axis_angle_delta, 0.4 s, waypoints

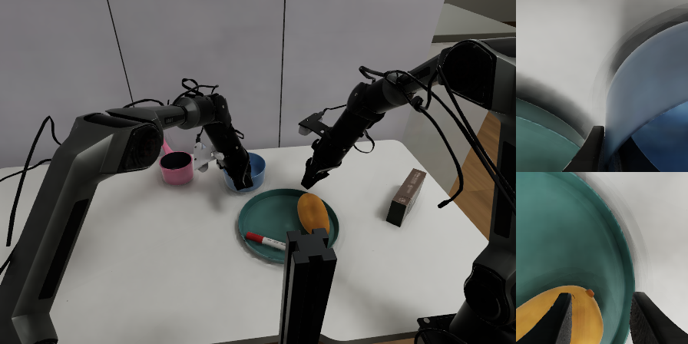R 387 -159 77, 14 38 -91, 74 -66 -16, 33. L 440 -16 45, 7 -34 -94, 100 -3 8, 4. Camera -194 54 563, 79 -12 -61, -15 -99 0

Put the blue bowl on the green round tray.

right position: 2.6 -0.2 0.2; rotation: 0.28 -0.10 0.96 17.3; gripper: 3.2
left position: 0.0 0.0 1.2; rotation: 0.06 -0.76 -0.65 0.9; gripper: 0.0
